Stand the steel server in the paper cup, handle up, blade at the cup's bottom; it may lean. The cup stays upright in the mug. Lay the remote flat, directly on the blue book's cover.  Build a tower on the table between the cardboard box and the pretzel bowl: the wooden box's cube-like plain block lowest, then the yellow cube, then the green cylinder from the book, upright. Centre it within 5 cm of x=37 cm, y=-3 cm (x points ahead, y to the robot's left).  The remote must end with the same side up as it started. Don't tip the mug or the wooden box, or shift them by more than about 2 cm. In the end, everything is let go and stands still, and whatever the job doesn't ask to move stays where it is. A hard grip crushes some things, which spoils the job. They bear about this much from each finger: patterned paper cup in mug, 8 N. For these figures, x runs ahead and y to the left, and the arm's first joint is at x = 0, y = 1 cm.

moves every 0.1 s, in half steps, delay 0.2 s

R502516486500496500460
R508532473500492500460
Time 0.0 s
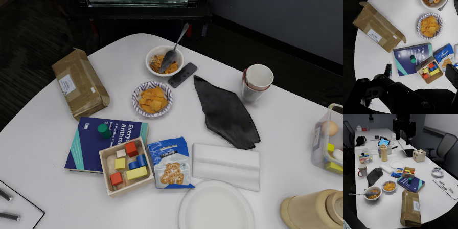C563 R440562364499600495596499472087e461483485

R512552455500488500460
R514566444500484500461
R514574436502482499470
R515574434502480499480
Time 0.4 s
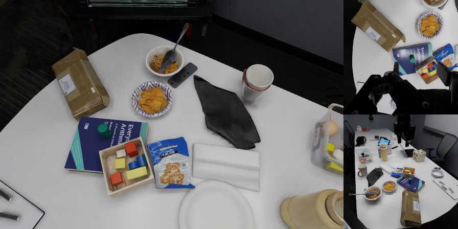C563 R441568360499600495597500474055e460483481

R515570431502480499489
R517568430502480499500
R517566430500480497500
R519566429500480497500
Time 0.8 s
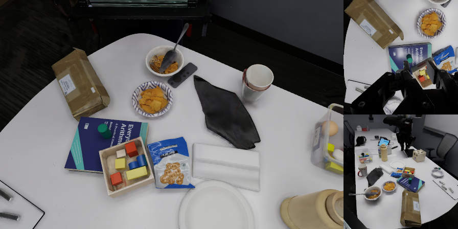C563 R443579352498600497598501483034e459484470

R517566430500480497500
R516566428500480497500
R517566427500480497500
R517568427500480497500
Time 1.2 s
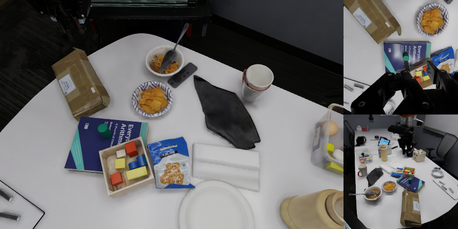C563 R446589343499600497600501491034e459486458

R517568427500480497500
R517568427500480497500
R517568427500480497500
R517568427499480498500
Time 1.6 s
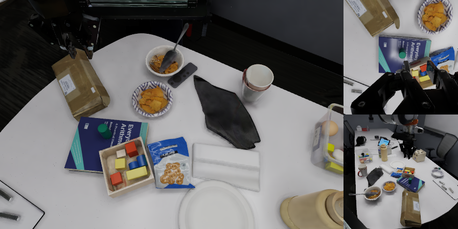C563 R448599335499600498600501499034e459490448

R517570427499480498500
R517570427500480497500
R516570425500480497500
R515570424500480497500
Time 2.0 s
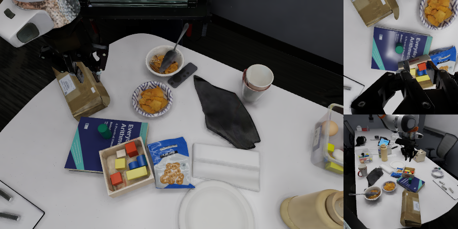C563 R450610325499600499600501508034e458497436

R515570424499480498500
R515570424499480498500
R515570426499480498500
R513570425500480500500
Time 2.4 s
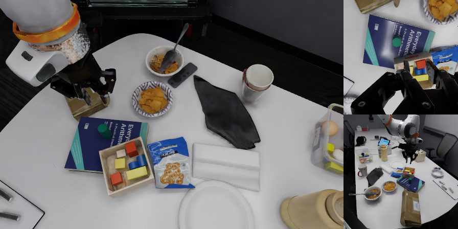C563 R453621316500600500599500517034e458505426

R513572425500478500500
R512572423500478500500
R510574427501480502500
R507572429501482502500
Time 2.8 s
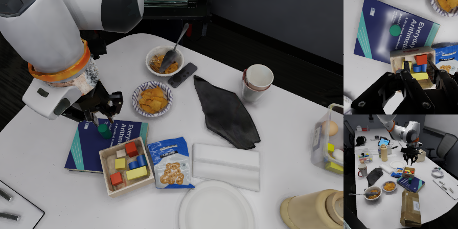C563 R456631307501600500597499525034e458515417

R505552448501486502500
R502546454502488503500
R501540463502488503500
R499536467504490502500
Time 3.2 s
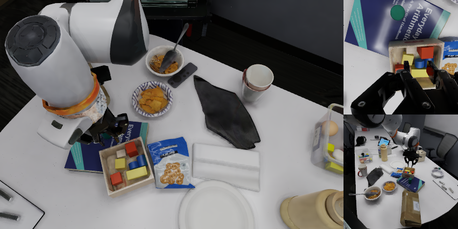C563 R457640300501600499595499530034e458524410

R499530474504492502500
R497528478504492502500
R496524481504494502500
R497520485504494502500
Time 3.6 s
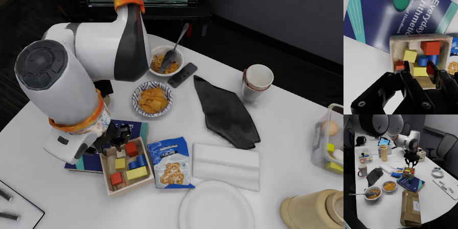C563 R458646295501600499595500533034e458532406

R496518488503494500500
R498516490503494500500
R498516490504494502500
R497514492504494502500
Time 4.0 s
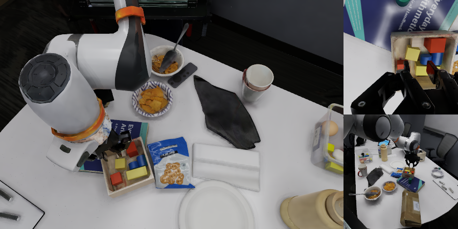C563 R458649293501600499594500533034e458537404

R497510495504494502500
R497506500504496502500
hold
R497500502
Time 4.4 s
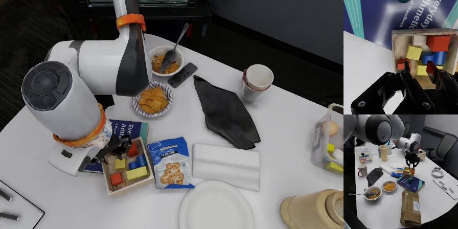C563 R458651291501600499594500533034e458539403

R498498504
R496498505
R498500504
hold
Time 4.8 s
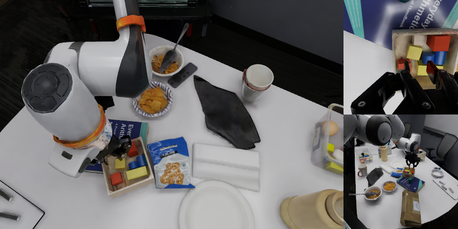C563 R458651291500600500594500534034e458540403

hold
hold
hold
hold
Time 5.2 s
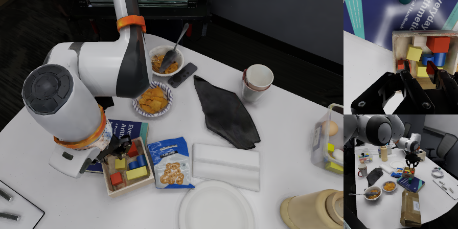C563 R458651292500600501594500535034e458540403

hold
R503510518500500500465
R507524534500500500465
R508542543498500501469
R509552545497502500478
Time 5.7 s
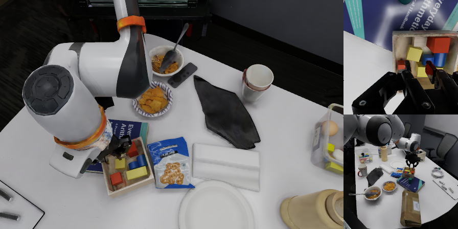C563 R458652293500600502594500535021e458541403

R505548535497502500488
R503542525
R501532516
R501526512
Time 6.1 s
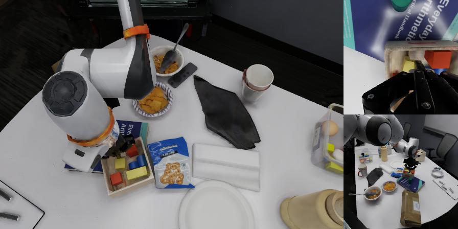C563 R459661298500600503593499536000e459541403

R500522507494502499500
R500520507496502501500
R501518504496502501500
R501516504496502501500
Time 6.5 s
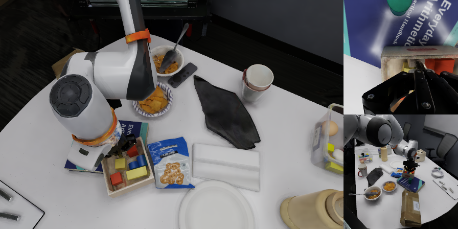C563 R459664299500600503593499536000e459542403

R500512503494502499500
R500512503494502499500
R497512507496502501500
R494510512
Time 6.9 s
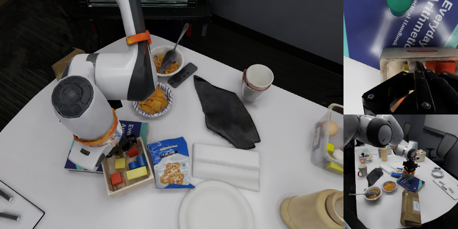C563 R459665299500600502593499536000e459542403

R489510515
R487510519
R484510523
R481510525
R477510530
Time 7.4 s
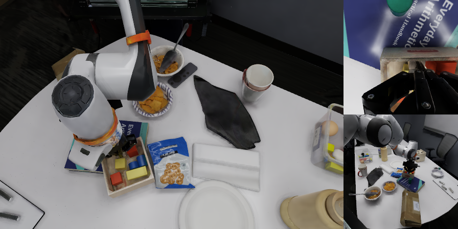C563 R459665299500600502593499536000e458541403

R475510534
R478510532
R482510530
R487512526
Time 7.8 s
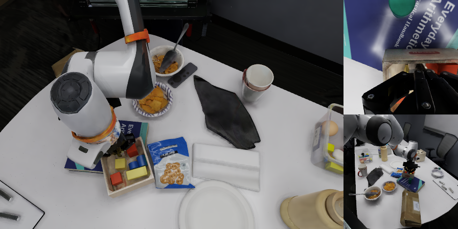C563 R457665300500600501594500535000e458540403

R488510525
R491496516
R494482509
R497470500
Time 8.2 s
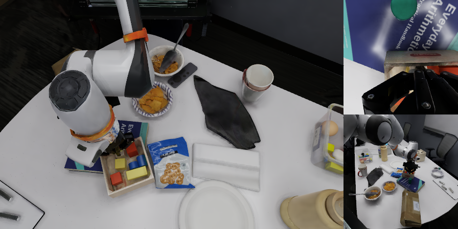C563 R457665300500600500594500535000e458539403

R503458491
R505462494
R506472498
R507486500510502500500
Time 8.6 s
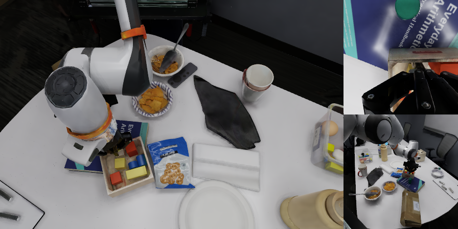C563 R456662299499600499594501535000e457538404

R507496500517502503500
R508500494523502506500
R509508484528502509500
R509516482523502508500
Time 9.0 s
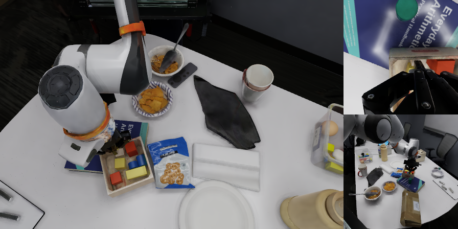C563 R455659300499600505594499535000e458540403

R510524479515504507500
R507532483506504505500
R505530489503506505500
R504520495502506503500
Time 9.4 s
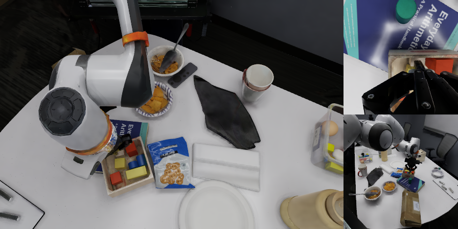C563 R456661299496599514593498537000e459548401

R505510497502506503500
R508502497502506503500
R508500497502506503535
R506500498502506503535
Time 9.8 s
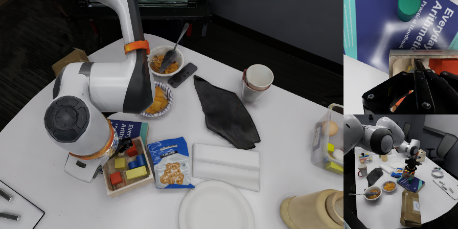C563 R456663299496599514593499537000e459551400

R507502500502506503532
R506502498501506502523
R504502499501504502514
hold
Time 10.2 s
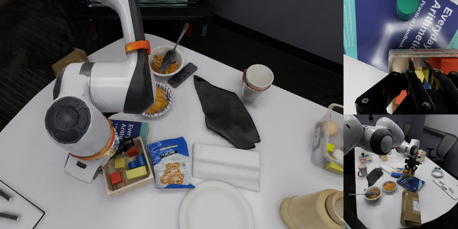C563 R456663298495599515594499535030e459552400

hold
hold
hold
hold
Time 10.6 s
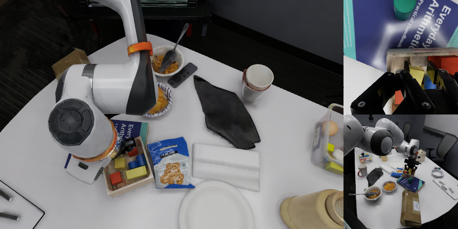C563 R456664298495599515594500534035e460553400

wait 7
R502500503499504498500
R503502505499508498500
R503502508499510498500
R504504509498512497500
R505502507498510497500
R503500505498508497500
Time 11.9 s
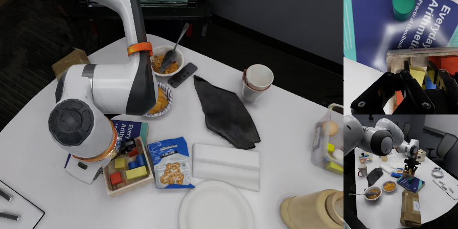C563 R456664299495599516595500531035e460553400

R504496502497504495500
R506496501497504495500
R506500501497502495500
R504506502
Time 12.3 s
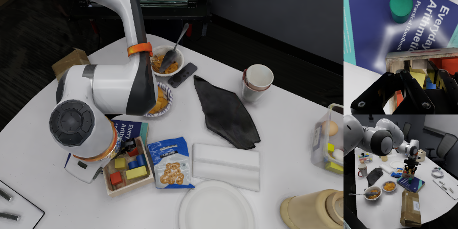C563 R456664299495599516596500529035e460553400

R503512505
R503516505
R503518505
R503522505
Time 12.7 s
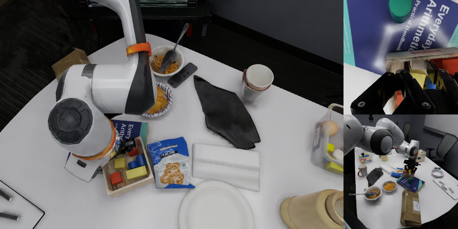C563 R456665299496599515596500528035e460552400

R503524505
R503524505
R503524505
R503524505
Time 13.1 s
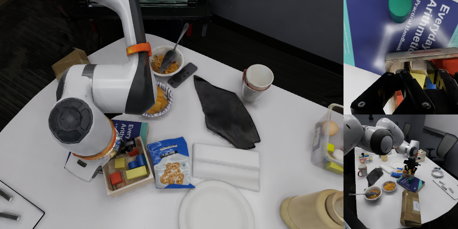C563 R456665299496599515596500528035e460552400

R502520503
R502512496
R502506496
R502502496
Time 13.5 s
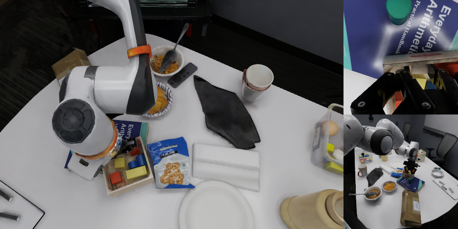C563 R457668301496599515596499528035e460552400

R502502496
R502502496
R502502496
R502502496
R502500496
R502500496
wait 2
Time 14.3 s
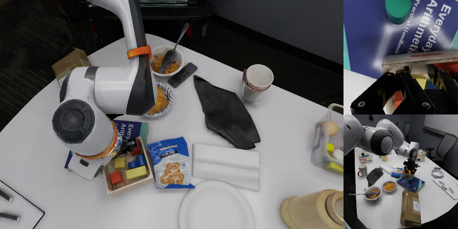C563 R457669300497599515596499528035e459553400

hold
hold
hold
hold
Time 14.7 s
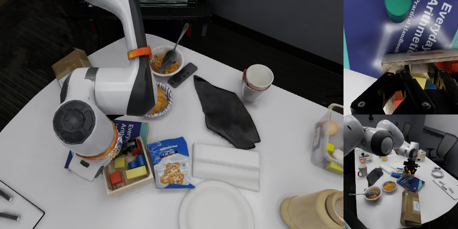C563 R457669300497599514596499528035e459553400

hold
R500498503503500500464
R500498503503502500464
R500500503503502500468
R498500504503500500473
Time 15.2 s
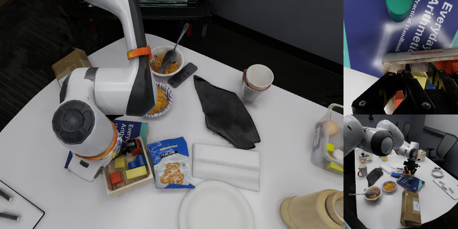C563 R457668299497599514596499528027e459553400

R498500504501500502473
R498500504500500500473
hold
hold
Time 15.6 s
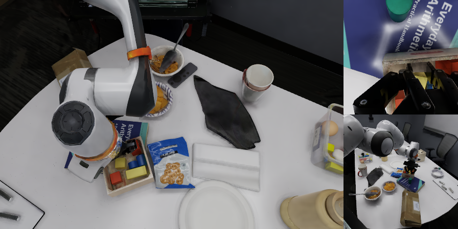C563 R457668300497599515596499528027e459554400

hold
hold
hold
hold
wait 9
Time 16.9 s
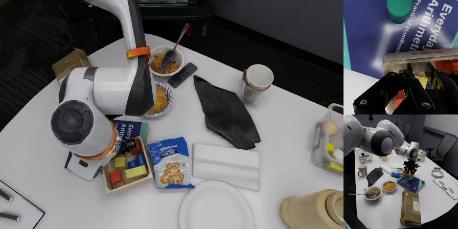C563 R457668300497599515596499528027e459553400

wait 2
R502482499
R502462499
R502430499
R500400497
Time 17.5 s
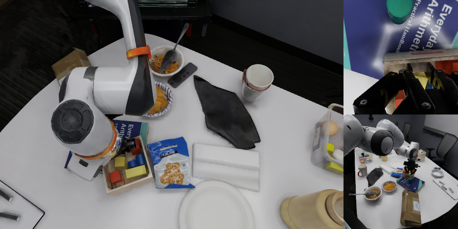C563 R457668300497599514596499528027e459551401

R501376512
R499366527
R498398557
R497434583
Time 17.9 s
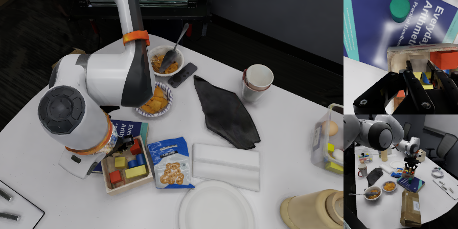C563 R457654299497599512596499528027e459542403

R496474600
R497498604
R496506603
R496506600
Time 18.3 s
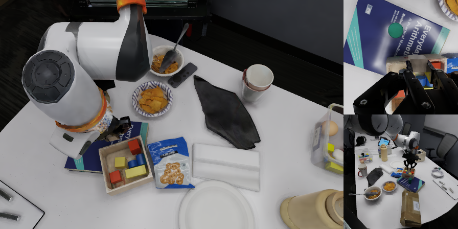C563 R456648310497599515596499528027e459528408

R496502596
R496498593
R494496589
R495496587
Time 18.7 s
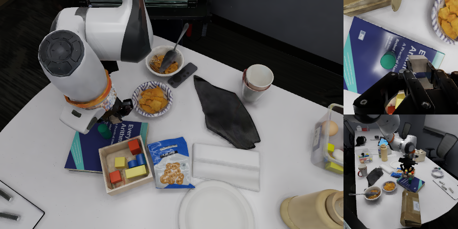C563 R455652326497599516596498528027e459519414

R492496583
R493496581
R493496578
R492496576
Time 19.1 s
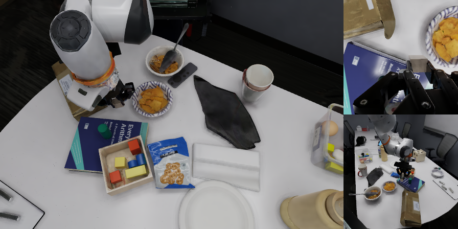C563 R455654341498599517596497528027e459511419

R493496573
R490498570
R489498568
R488498567
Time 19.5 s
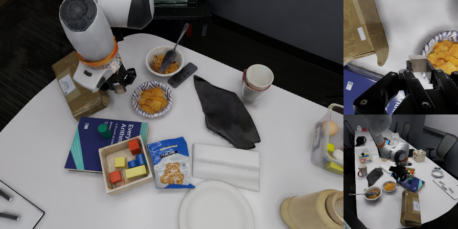C563 R454657355498599517596497527027e458506425

R487496565
R489496564
R487498562495498503490
R486500561495498503490
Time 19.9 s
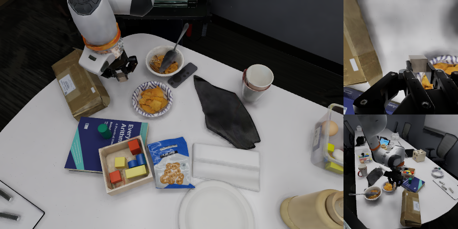C563 R454660370498599517596497527027e458502429

R486512554495498503490
R484522547494498502490
R487538534494500502490
R487546519494498502490
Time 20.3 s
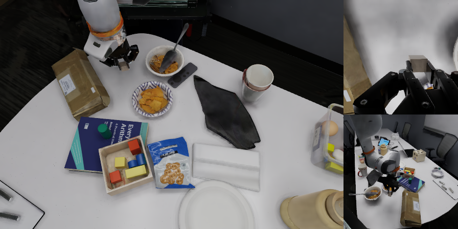C563 R453663384498598517596497527027e458500431

R487542499494498502490
R487546482495498503490
R488546472
R489546466
